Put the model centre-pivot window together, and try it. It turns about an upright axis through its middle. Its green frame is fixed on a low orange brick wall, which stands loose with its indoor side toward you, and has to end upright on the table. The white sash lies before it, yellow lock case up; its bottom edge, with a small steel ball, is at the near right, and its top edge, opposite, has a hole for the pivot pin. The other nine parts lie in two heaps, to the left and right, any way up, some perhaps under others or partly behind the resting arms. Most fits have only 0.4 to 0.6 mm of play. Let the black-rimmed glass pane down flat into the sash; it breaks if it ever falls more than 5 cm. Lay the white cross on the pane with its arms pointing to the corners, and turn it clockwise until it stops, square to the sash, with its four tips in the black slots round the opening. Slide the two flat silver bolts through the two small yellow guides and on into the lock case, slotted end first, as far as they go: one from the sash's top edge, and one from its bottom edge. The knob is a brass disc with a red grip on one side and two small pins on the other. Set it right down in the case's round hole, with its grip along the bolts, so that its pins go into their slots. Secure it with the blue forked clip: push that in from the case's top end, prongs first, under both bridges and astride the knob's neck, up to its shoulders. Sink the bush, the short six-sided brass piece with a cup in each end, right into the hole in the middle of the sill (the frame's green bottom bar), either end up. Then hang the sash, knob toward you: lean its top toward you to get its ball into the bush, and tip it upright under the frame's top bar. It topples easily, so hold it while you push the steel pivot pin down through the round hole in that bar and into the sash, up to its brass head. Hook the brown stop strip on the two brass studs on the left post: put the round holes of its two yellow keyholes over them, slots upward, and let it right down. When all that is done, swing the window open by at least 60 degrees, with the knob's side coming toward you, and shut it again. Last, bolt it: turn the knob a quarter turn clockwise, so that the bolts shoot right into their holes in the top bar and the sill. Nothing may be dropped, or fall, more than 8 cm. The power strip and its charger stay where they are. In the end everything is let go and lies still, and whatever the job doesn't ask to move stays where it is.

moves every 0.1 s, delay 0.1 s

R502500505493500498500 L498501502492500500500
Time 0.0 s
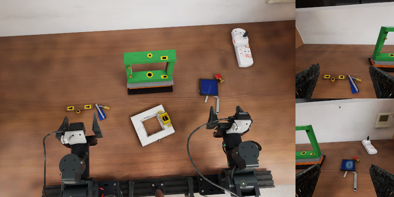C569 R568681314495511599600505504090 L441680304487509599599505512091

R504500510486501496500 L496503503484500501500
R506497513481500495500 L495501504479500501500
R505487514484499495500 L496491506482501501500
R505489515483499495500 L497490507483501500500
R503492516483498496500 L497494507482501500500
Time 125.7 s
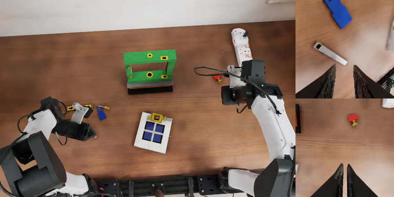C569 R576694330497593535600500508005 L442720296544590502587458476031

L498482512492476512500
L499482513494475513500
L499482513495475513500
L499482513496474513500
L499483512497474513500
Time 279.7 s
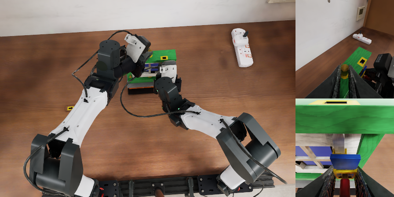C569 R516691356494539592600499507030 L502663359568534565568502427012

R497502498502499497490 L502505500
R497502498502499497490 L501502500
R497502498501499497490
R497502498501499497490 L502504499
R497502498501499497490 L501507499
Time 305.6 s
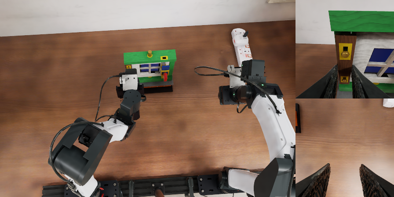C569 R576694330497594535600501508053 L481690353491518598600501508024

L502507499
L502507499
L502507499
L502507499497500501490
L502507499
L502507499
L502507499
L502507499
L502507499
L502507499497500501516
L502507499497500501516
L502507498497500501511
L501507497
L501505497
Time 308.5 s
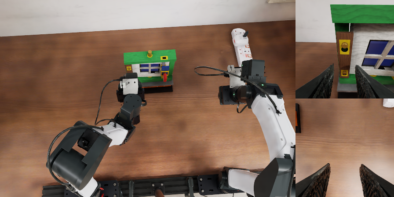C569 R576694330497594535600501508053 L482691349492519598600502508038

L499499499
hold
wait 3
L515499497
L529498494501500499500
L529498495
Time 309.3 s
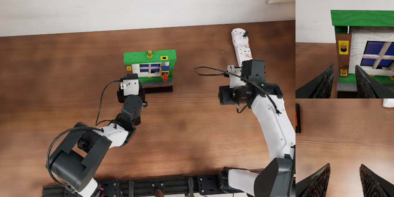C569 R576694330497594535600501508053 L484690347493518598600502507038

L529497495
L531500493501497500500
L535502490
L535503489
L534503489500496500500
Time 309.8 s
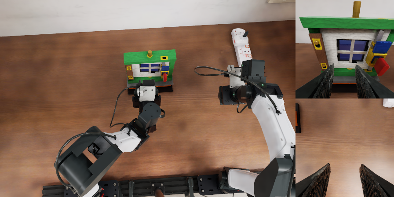C569 R576694330497594535600501508053 L499688341496516599600501504038

L534502490501496499500
L531503491501496499500
L526505493500496500500
L522504495500497500500
L519504497500497500500
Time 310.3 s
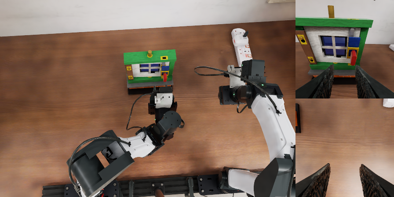C569 R576694330497594535600501508053 L512687336495515599600500505038

L514505499
L510507505
L507508510
L507509513
L507510513499499503500
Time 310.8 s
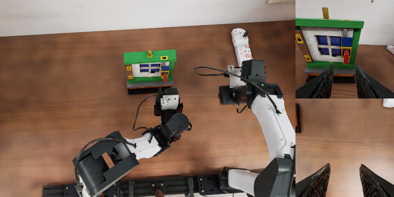C569 R576694330497594535600501508053 L517687334494514599600499506038

L505509513
L502507515
L500505515499499501500
L501505514
L502507511
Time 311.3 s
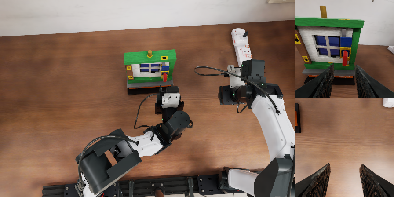C569 R576694330497594535600501508053 L517687336493514599600499507038

L503507510
L503508510
L503507510
L502507507
L502504504
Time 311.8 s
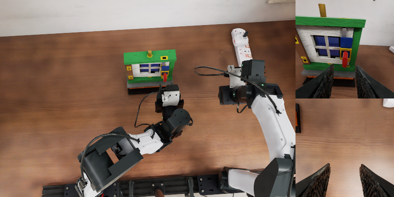C569 R576694330497594535600501508053 L517688338492514599600499508038

L501502502
hold
hold
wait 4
L496507505499502502500
L492512508499504504500
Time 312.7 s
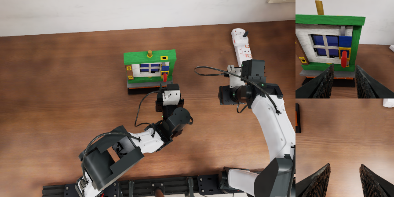C569 R576694330497594535600501508053 L518689339493515599600500507038

L492513507499504504500
L497509506499504503500
L500507505499503502500
L501503506
L502498506501502499500
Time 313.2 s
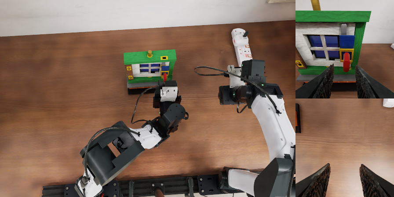C569 R576694330497594535600501508053 L516691343495515599600502505038

L504495506501502498500
L503496506
L502498507
L501500508
L501501507
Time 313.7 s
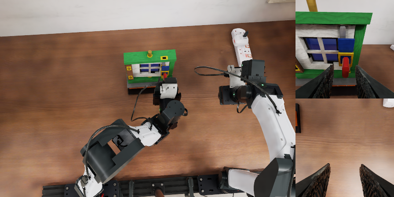C569 R576694330497594535600501508053 L516690346496514599600501503038

L502500504
L502500501
hold
hold
L501500499501500500492
L501500499501500500492
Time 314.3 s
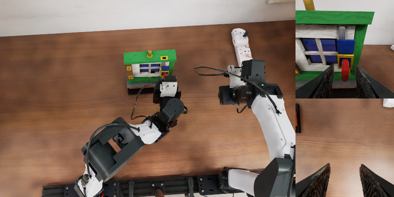C569 R576694330497594535600501508053 L517690347497515599600501503038

L501500499501500500484
L500499499500500499484
L500499499500500499485
L500499499500500499489
L500499499500500500491
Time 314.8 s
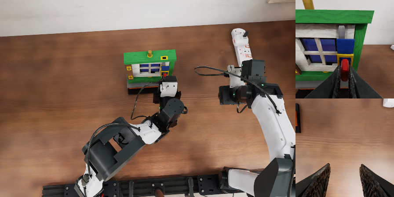C569 R576694330497594535600501508053 L517691347497514599600502503012

L500499499500500500492
L500499499500500500495
L500499499500500500495
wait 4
L495499493500508500490
L488499487500515500490
L486499485500521501490
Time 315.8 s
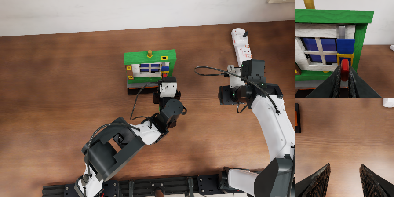C569 R576694330497594535600501508053 L516691346500514599600500500012

L488499487499524502490
L488499488500524502490
L487500488500524502490
L487500488501524502490
L487500488501524502490
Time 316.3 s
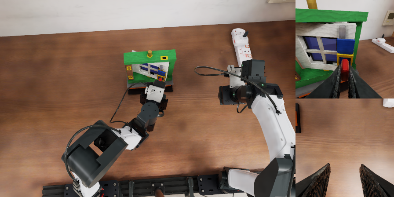C569 R576694330497594535600501508053 L512691342527515595596500472012

L488500490501525502490
L488500491501525502490
L488500492501526501490
L488500493501526501490
L487500494501526501490
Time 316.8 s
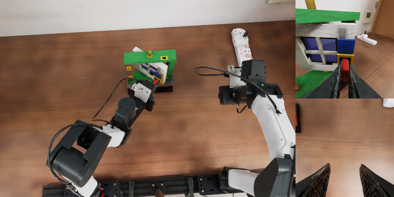C569 R576694330497594535600501508053 L506691340558515580581500441012

L487500495502525502490
L487499497502524502490
L489499498502521501490
L491499498502519501490
L493499499502517501490
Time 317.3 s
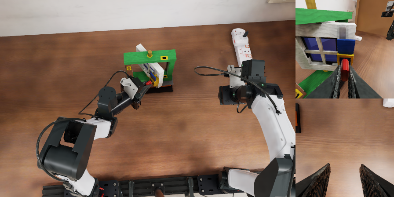C569 R576694330497594535600501508053 L501691340577515562563499422012

L493499500503516500490
L492499501503516500490
L493499500503514500490
L496499500503510500490
L498499500503506500490
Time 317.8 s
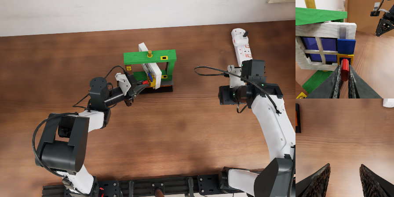C569 R576694330497594535600501508053 L498691340588516546546499411012

L499499500502504500490
L499499500502503500490
L499499500501503499490
hold
hold
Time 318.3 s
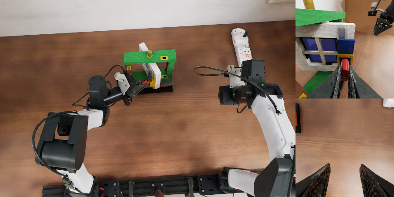C569 R576694330497594535600501508053 L498691340589515543544500410012

hold
hold
hold
L506499495501492500490
L511498490501484499490
L513500491499477499490
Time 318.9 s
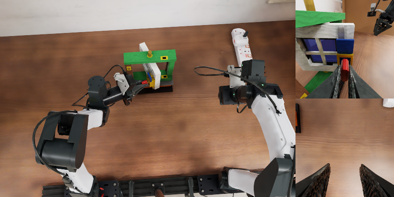C569 R576694330497594535600501508053 L498690340588513545545503411012

L515499492496474498490
L514499494495474498490
L513499495496473497490
L514498500497473497490
L515498504497472497490
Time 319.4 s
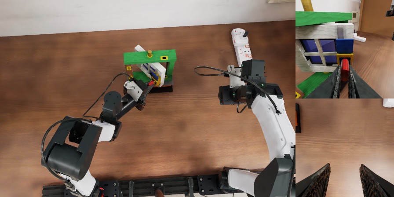C569 R576694330497594535600501508053 L504691340570513570571504429012

L513499505497472497490
L512499505497472497490
L512499506498472497490
L511499507499472497490
L510499508499472497490
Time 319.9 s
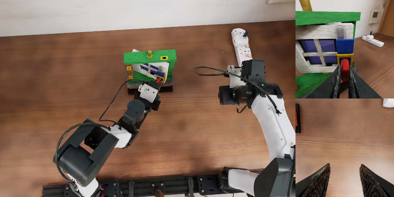C569 R576694330497594535600501508053 L510691342543514589590503456012

L510499508499472497490
L508499508499473497490
L506499507500476496490
L504499505500480496490
L503499504500482497490
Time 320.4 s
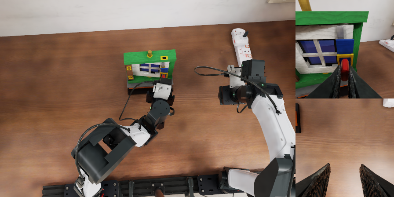C569 R576694330497594535600501508053 L515690346513514598599503486012

L503499504500483497490
L501499502501487497490
L501499502501487497490
L501499503501487497490
L500499502501489497490
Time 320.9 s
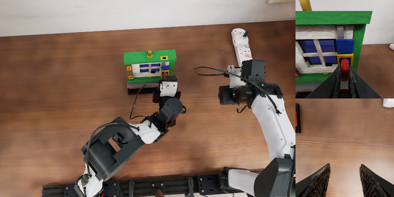C569 R576694330497594535600501508053 L517690348499514599600503501012

L500499500501493497490
L501499499500496498490
L501499499500497498490
L501499499501498498490
hold
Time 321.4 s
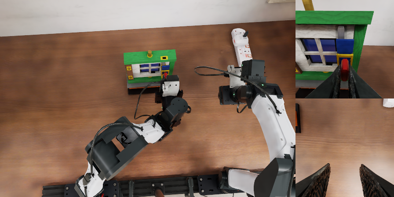C569 R576694330497594535600501508053 L517691348492514599600502508012

hold
hold
hold
hold
hold
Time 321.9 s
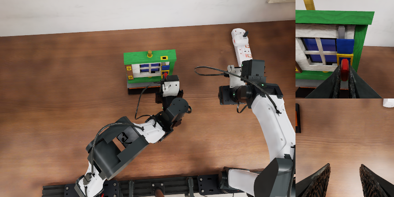C569 R576694330497594535600501508053 L517691348491513599600501509012

L499499500499499508490
L500499500498499516490
L500499501497500523490
L499499501497500527490
L500500500497501529490
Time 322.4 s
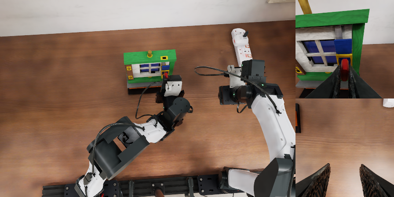C569 R576694330497594535600501508053 L517690348488514598599512510012

L500499500497501530490
L500500500497501530490
L500500501497500530490
L500500501497500531490
L500500500496500531490
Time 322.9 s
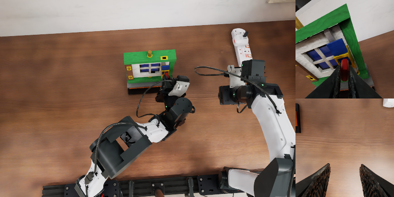C569 R576694330497594535600501508053 L517691348485512598591541509012

L501500500496501531490
L500500500496501530490
L500500500496501530490
L500500500496501531490
L500500500496501531490
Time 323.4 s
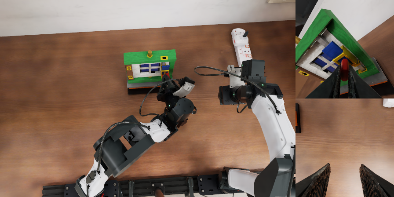C569 R576694330497594535600501508053 L517690348480510598570572507012

L500500500496501531490
L500500500496500531490
L500500500496500531490
L500500500496500532490
L500500500496500532490
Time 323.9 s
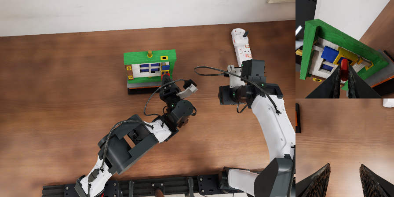C569 R576694330497594535600501508053 L517690348477506597542590505012

L500500500496500532490
L500500500495500532490
L500500500495500532490
L500500500495500532490
L501500500496500524490
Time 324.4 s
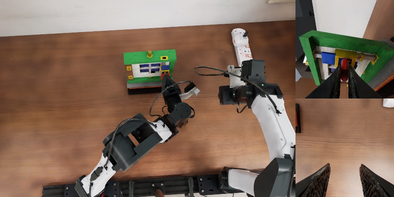C569 R576694330497594535600501508053 L517690348476501597513599502012

L501500500497500516490
L501500500498501509490
L500500500499501506490
L501500500499501504490
L501500499499501503490
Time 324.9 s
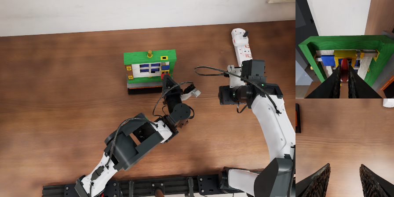C569 R576694330497594535600501508053 L517690348476500597494600499012

hold
hold
L500500500500501501522
L500500500500501501522
L500500500500501500516
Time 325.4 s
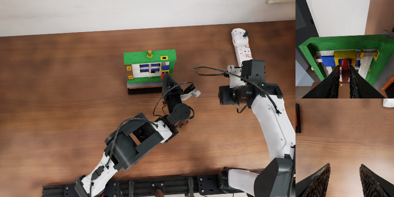C569 R576694330497594535600501508053 L517690348476500597492600498016

hold
L498501499
L498501499
L497500488
L497499477499499500500
L495500479
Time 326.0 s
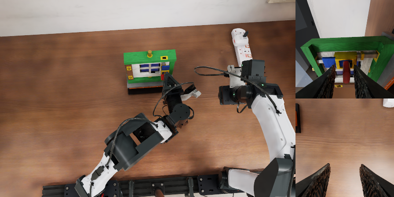C569 R576694330497594535600501508053 L518691347478500598492600499032

L497496478
L497493480500497499500
L496495479500497499500
L496495484500497499500
L496493487501497498500
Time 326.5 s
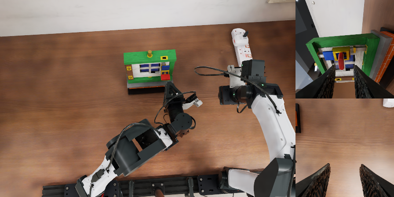C569 R576694330497594535600501508053 L520693340480501598489599497032

L496491489501497497500
L497492488501497498500
L498492487501497498500
L498492488501497498500
L498493488501497498500
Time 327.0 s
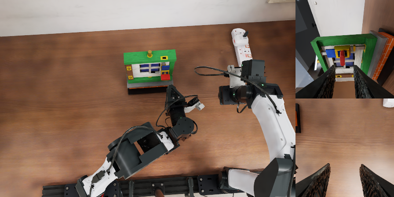C569 R576694330497594535600501508053 L521692337479500598491600498032

L496493491501497499500
L495494493
L494495496
L494496496
L495496496
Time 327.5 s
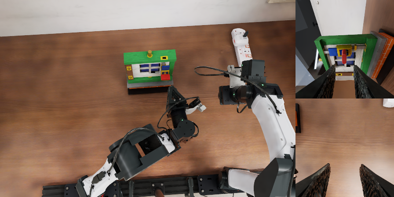C569 R576694330497594535600501508053 L522691335479500598492600499032

L495496496
L496496497
L497496498
L498496499
L499498499
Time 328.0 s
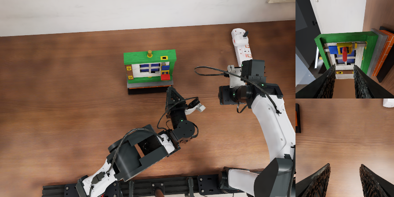C569 R576694330497594535600501508053 L521691334477500597492600498032

hold
hold
hold
hold
hold
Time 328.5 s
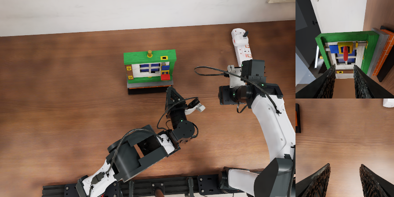C569 R576694330497594535600501508053 L520690334477500597492600498032

hold
hold
hold
hold
hold
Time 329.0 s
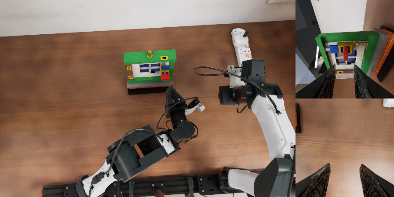C569 R576694330497594535600501508053 L520690334477500597492600498032

hold
hold
hold
hold
